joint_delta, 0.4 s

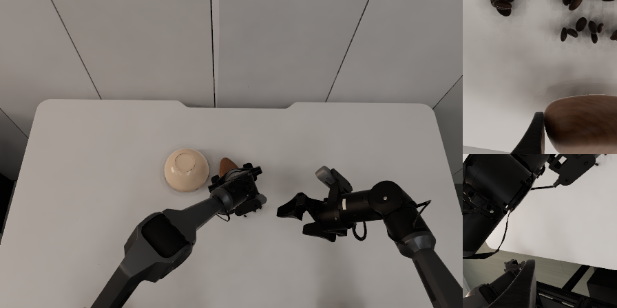R joints 2 77 -48 46 63 0, 227 -144 266, 10 67 -74, -26 -70 -67, 85. L joints -54 143 -100 33 46 90, 417 -14 43, 46 10 -88, -35 93 -7, 70. Camera 24 14 1043, 42 -3 -91, -2 -100 2

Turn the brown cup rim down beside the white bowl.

L490544454519544517459
